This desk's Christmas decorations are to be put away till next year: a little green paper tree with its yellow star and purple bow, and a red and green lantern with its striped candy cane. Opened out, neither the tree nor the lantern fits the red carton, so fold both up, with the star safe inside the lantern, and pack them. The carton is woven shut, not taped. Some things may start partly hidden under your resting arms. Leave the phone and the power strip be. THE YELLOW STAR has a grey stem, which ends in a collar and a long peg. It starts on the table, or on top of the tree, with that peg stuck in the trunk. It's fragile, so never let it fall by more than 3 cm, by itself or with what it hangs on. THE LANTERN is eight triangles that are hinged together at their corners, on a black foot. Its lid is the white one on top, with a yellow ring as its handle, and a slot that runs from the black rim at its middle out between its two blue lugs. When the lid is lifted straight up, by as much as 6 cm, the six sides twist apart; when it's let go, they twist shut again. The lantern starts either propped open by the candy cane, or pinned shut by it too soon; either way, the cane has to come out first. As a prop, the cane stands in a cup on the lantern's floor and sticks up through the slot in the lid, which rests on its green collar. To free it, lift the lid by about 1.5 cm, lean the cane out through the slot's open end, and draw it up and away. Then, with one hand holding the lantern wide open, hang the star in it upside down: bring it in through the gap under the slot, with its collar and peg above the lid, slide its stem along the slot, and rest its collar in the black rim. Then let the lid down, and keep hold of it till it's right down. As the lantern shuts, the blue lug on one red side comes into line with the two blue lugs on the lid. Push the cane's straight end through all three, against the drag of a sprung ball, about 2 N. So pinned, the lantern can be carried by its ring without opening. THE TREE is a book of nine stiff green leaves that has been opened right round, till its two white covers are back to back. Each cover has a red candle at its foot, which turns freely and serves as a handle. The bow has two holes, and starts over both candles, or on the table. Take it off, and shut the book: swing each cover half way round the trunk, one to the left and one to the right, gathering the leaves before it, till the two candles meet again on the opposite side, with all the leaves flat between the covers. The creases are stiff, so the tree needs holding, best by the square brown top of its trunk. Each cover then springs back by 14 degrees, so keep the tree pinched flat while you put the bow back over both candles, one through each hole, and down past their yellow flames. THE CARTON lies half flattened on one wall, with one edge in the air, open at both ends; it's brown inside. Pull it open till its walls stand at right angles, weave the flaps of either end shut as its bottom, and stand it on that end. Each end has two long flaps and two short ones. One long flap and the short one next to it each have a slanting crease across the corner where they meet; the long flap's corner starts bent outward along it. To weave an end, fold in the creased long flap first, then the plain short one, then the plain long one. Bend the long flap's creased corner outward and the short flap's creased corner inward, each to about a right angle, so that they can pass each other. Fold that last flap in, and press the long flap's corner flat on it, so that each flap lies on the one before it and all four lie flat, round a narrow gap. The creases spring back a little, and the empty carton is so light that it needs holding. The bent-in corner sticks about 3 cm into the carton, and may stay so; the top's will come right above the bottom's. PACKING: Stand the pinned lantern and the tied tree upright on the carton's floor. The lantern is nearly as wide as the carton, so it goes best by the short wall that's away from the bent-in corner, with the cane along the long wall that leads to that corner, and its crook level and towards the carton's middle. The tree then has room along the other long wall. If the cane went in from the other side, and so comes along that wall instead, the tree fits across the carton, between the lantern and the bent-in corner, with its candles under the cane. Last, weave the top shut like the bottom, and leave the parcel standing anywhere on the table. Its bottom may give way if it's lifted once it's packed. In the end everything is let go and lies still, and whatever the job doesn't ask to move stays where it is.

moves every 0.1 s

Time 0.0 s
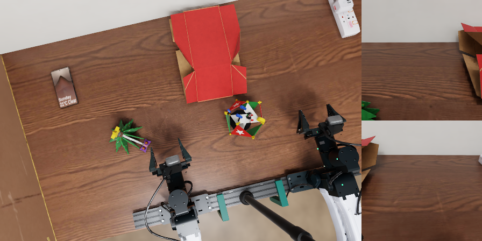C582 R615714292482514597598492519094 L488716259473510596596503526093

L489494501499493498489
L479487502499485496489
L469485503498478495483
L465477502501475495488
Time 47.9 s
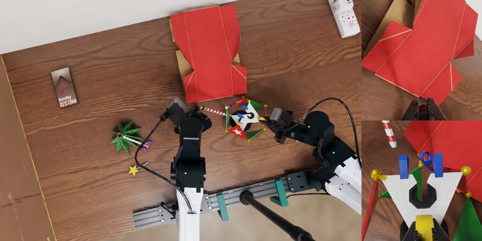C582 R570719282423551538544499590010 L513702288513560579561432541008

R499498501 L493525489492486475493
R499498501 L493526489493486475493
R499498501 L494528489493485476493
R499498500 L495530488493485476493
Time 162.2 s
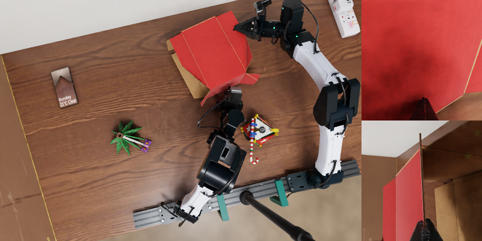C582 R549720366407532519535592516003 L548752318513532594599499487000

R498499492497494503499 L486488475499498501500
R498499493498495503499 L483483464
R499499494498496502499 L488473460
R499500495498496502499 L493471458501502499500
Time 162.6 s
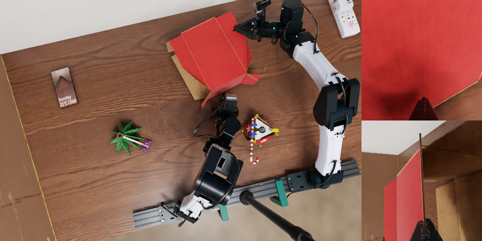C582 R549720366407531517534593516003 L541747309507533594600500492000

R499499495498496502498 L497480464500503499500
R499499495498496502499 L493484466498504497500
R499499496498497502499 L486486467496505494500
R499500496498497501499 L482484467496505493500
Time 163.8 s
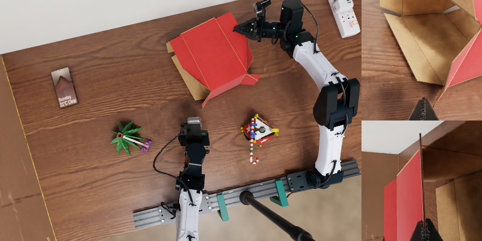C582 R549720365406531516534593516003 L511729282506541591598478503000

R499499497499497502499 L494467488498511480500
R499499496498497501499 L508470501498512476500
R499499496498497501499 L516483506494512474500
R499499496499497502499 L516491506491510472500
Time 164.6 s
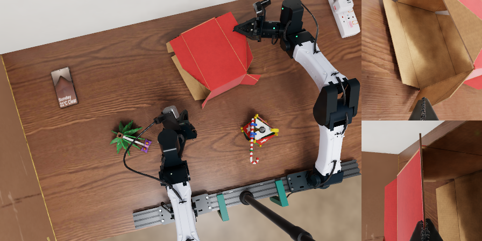C582 R549720365406531516534593516003 L505720287526547584577438511000

R499499496499497502499 L515483511492507471500
R499499497499497502499 L514483511492506471500
R499499496498497501499 L514482511492506471500
R499500496498497501499 L513482511492506471500
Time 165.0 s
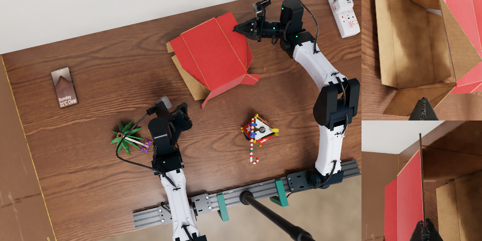C582 R549720365406531516534593516003 L505717293536547580559422520000

R499499496499497501499 L514483511492506471500
R499499496499497501499 L514484511492506471500
R499499496499497501499 L519486513495507479500
R499499496499497501499 L522487514498507487500
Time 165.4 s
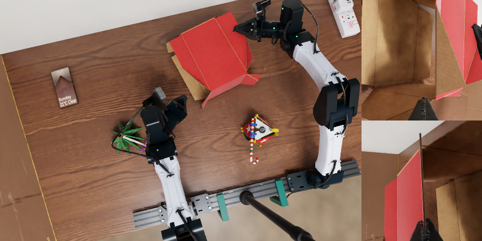C582 R549720365406531516534593516003 L505715299544545578540413527000

R499499496498497501499 L523488513501507493500
R499499497499497501499 L523488511502508496500
R499499498 L521491509502507497500
L518492508501506497500
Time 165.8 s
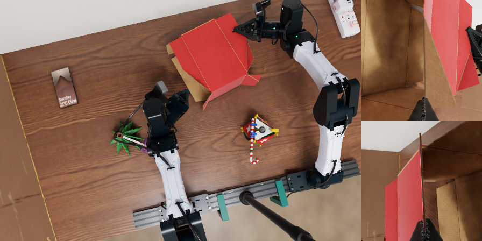C582 R548720364406531515533593515003 L507714304547544577538412527000

L517494507501506497500
L516494507501506498500
L516494506501506498500
L517493506501506498500
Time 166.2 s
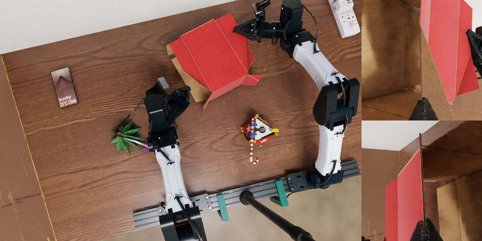C582 R548720364406531514533593515003 L508714307547544577538412528000

L516493504501506498500
L516494501501506498500
L515495499501506498500
L515495498501506498500
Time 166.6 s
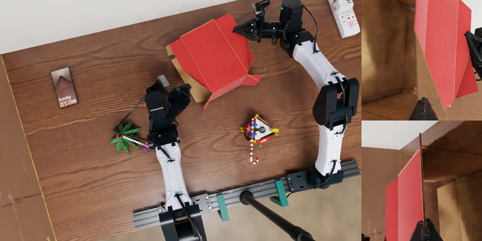C582 R548720364406530513532593516003 L508714308547544577538412528000

L515495498501506498500
L515494497502506498500
L515494497502506497500
L515495497501506497500
L515495497501506498500
L515495497501507498500
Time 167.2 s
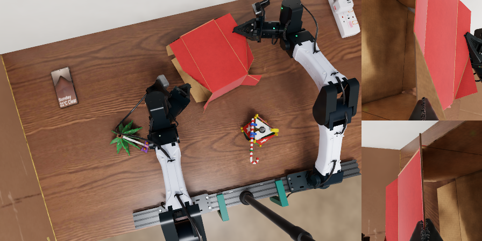C582 R548720364406530513532593516003 L508714308546544577537412528000

L515495497501507498500
L515495497501507498500
L515496496501507498500
L515496496501507498500
L514495496502506498500
L513496496501506498500
L513496496501506498500
L513496496501506498500
L513496496501506498500
L513496496501506498500
L513496496501506498500
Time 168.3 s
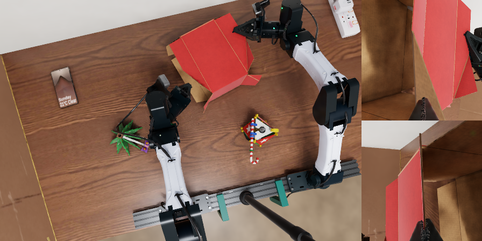C582 R548720364406530513532593516003 L509714308547544576538412528000

L513496496501506498500
L510496497501505498500
L507496498501504499500
L504497499
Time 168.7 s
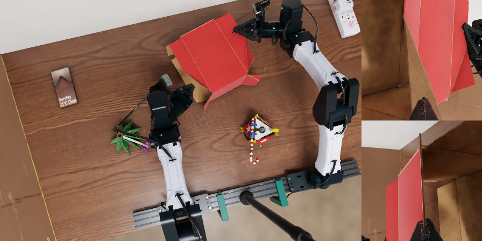C582 R548720364406530513532593516003 L511713308551543575537411526000

L502497499
L502498499
L501498500
L501498500
L508500506
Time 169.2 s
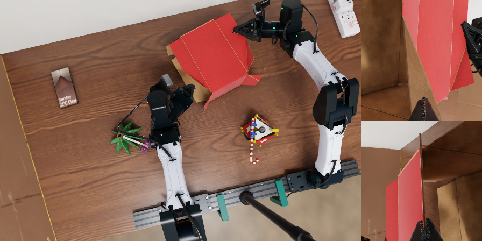C582 R548720364406530513532593516003 L512713308551543574537411526000

L515503512
L519506518
L517508520
L515509521500496500500
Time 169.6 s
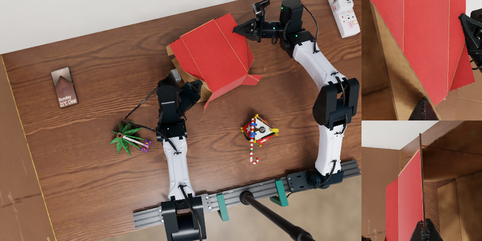C582 R548720364406530513532593516003 L518714312554542573538411523000

L516509521500496500500
L516510521499496500500
L516509521499496500500
L509507515499496500500
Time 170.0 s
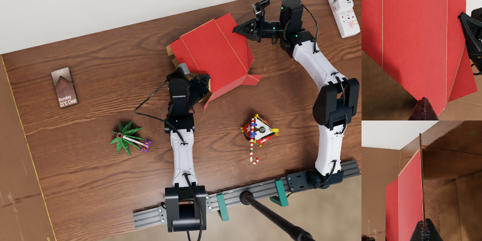C582 R548720364406530513532593516003 L525717318554541573538410523000

L502505509499496500500
L475491506499496500500
L454478506500496500500
L445476512502495497500
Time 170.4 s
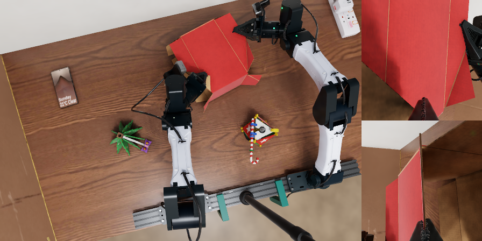C582 R548720364406530513532593516003 L519714320552543574536411527000

L447480517504496495500
L461491515503498494500
L468501519501497490500
L470503525501494486500
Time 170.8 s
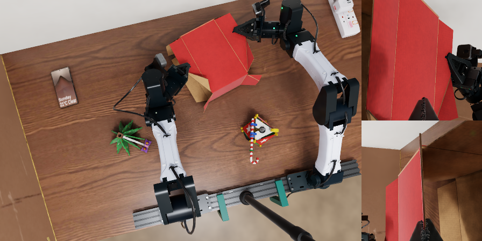C582 R548720364406530513532593516003 L507711325551538577531408524000

L474501525500494486500
L479516515496494486500
L483529508495495488500
L486528503495496490500
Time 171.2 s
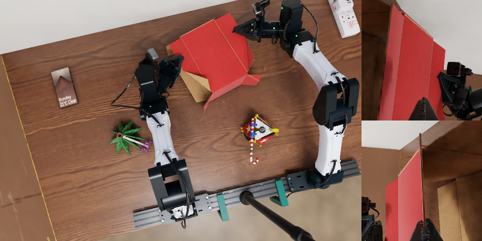C582 R548720364406530513532593516003 L501714333551529581518404523000

L487535496494497493500
L488539491495497495500
L490546490495498496500
L492552490494498496500
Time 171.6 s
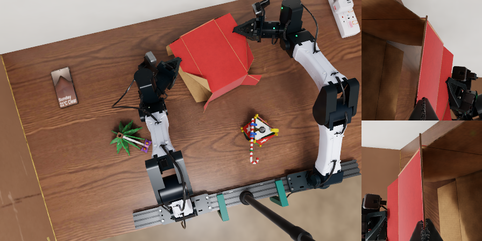C582 R548720364406530513532593516003 L499721334551527582515404523000

L503552494493498498500
L514552498493498499500
L512542498493498499500
L516532505495498499500
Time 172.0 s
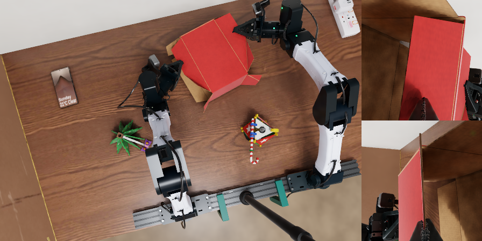C582 R548720364406530513532593516003 L502730335551528581515404523000

L519522512498497500500
L522518514498497500500
L523514515498498499500
L515508510
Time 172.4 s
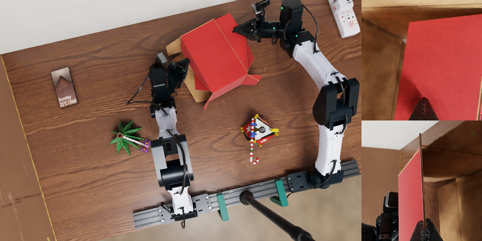C582 R548720364406530513532593516003 L508734339551529581515404524000

L507505506
L489507501499503500500
L474509498499508500500
L464511495500512500500
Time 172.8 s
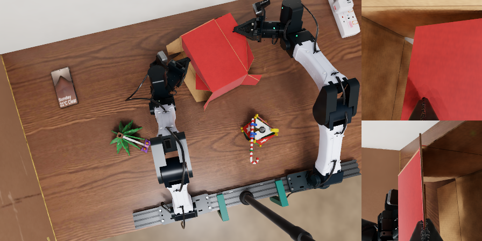C582 R548720364406530514532593516003 L508735340553530579515405526000

L465508493501510501500
L464506492503512501500
L465504492504515500500
L460504492505516500500
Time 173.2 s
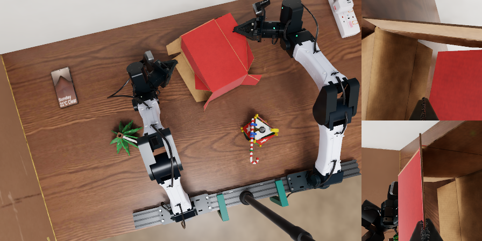C582 R548720364406530514532593516003 L494738338563532571516406529000

L465504492506513501500
L468502503508510501500
L470501514508508501500
L468504519506505500500
